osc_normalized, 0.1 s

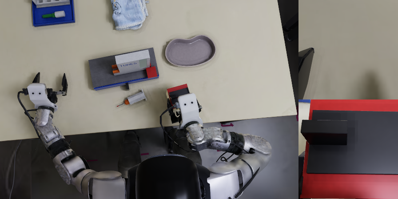R 238 -76 70, 80 16 -57, 20 -98 2, 66. L 353 349 41, 96 -6 -29, -8 -99 -7, 81. Camera 114 31 921, 15 -1 -99, -7 -100 0

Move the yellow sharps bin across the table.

[0.014, -0.094, -0.008, 0.005, 0.002, -0.038, -0.29, 0.000, 0.000, 0.000, 0.000, 0.000, 0.000, -1.00]
